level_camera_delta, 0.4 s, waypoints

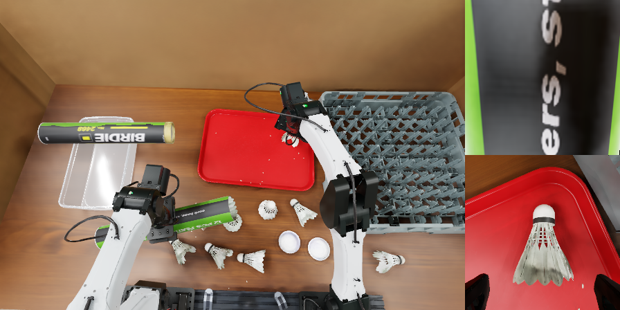R 226 793 456, 22 91 36, 87 -1 -49, 74. L -170 768 130, 5 100 -1, -16 2 99, 67. Camera 891, 1 91 41, 100 -1 0

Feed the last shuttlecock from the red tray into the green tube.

R500525500500501500501 L500500500500500500459
